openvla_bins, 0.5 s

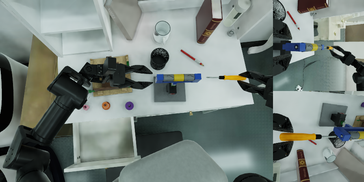R 423 -51 795, -46 -33 82, 3 -93 -36, 21. L 56 -53 801, 94 4 33, 3 98 -21, 35. Camera 1003, 0 -20 -98

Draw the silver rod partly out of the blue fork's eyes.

125 123 128 133 131 123 0 128 128 128 128 128 128 98
